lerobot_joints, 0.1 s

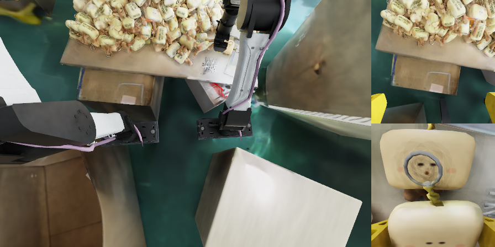R joints -6 139 91 -41 0 98, 427 -226 47, 1 1 -100, -97 25 -1, 72. L joints 14 78 98 -83 5 11, 279 233 439, 45 2 -89, 2 -100 -1, 94. Camera -65 -4 736, 15 -4 -99, -7 -100 3
{"right_j1.pos": -6.4, "right_j2.pos": 138.9, "right_j3.pos": 90.9, "right_j4.pos": -41.3, "right_j5.pos": -0.4, "right_j6.pos": 98.1, "right_grip.pos": 76, "left_j1.pos": 13.7, "left_j2.pos": 78.4, "left_j3.pos": 98.2, "left_j4.pos": -83.3, "left_j5.pos": 5.2, "left_j6.pos": 11.4, "left_grip.pos": 100}

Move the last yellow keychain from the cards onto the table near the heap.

{"right_j1.pos": -6.0, "right_j2.pos": 141.4, "right_j3.pos": 90.6, "right_j4.pos": -39.7, "right_j5.pos": -0.3, "right_j6.pos": 98.9, "right_grip.pos": 71, "left_j1.pos": 13.7, "left_j2.pos": 78.4, "left_j3.pos": 98.2, "left_j4.pos": -83.3, "left_j5.pos": 5.2, "left_j6.pos": 11.4, "left_grip.pos": 100}
